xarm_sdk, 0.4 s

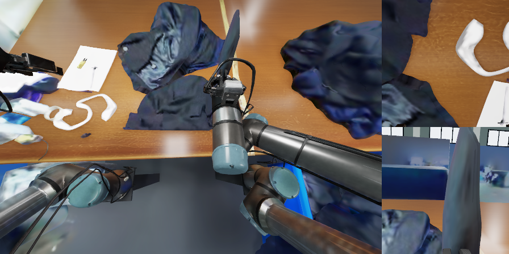R 364 -125 409, 98 -12 -18, -12 -99 5, 9. L 364 442 422, 48 -1 -88, 0 100 -2, 88. Camera 51 7 744, 34 -4 -94, -4 -100 3
right.set_servo_cartesian([363.7, -124.9, 408.9, 164.8, -79.5, 8.2])
right.set_gripper_position(92)
left.set_servo_cartesian([364.3, 442.3, 422.0, -179.0, 28.4, -179.5])
left.set_gripper_position(850)

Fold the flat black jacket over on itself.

right.set_servo_cartesian([363.6, -93.4, 405.4, 140.9, -77.9, 34.6])
right.set_gripper_position(4)
